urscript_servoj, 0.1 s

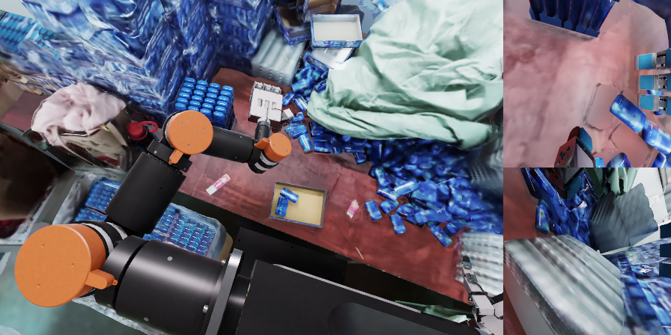R joints 91 -58 11 79 -105 -128 -41, 279 -477 146, 79 1 -61, -32 86 -40, 141, tips -101 -34 149, -164 -200 127, -134 -219 125, -105 -237 123. L joints -10 103 -149 71 -29 -83 75, 591 248 28, -9 16 -98, 77 64 3, 92, tips -103 49 143, -128 161 144, -99 175 142, -66 184 139. Camera 85 158 939, 31 10 -95, 30 -95 0
servoj([1.5898, -1.0209, 0.1837, 1.3848, -1.8365, -2.2414, -0.7202]) # right
rq_move(1) # right
set_thumb([-0.101, -0.034, 0.149]) # right
set_index([-0.164, -0.200, 0.127]) # right
set_middle([-0.134, -0.219, 0.125]) # right
set_ring([-0.105, -0.237, 0.123]) # right
servoj([-0.1765, 1.8022, -2.5951, 1.2422, -0.5073, -1.4453, 1.3096]) # left
rq_move(94) # left
set_thumb([-0.103, 0.049, 0.143]) # left
set_index([-0.128, 0.161, 0.144]) # left
set_middle([-0.099, 0.175, 0.142]) # left
set_ring([-0.066, 0.184, 0.139]) # left

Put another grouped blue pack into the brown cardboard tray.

set_thumb([-0.102, -0.034, 0.149]) # right
servoj([-0.1552, 1.8290, -2.5837, 1.1879, -0.4895, -1.4333, 1.3166]) # left
rq_move(111) # left
set_thumb([-0.103, 0.051, 0.143]) # left
set_index([-0.124, 0.155, 0.144]) # left
set_middle([-0.095, 0.169, 0.143]) # left
set_ring([-0.063, 0.177, 0.139]) # left
